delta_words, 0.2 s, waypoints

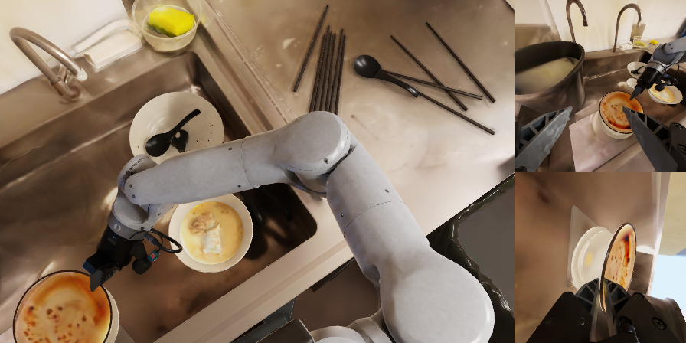R -310 978 99, -51 57 -64, -33 -82 -46, 3. L -438 784 -73, -13 60 79, 99 1 16, 78. Camera 1111, 0 95 32, 100 0 0

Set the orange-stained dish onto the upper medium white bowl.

R left 4 down 2 tipaway 1 close 3
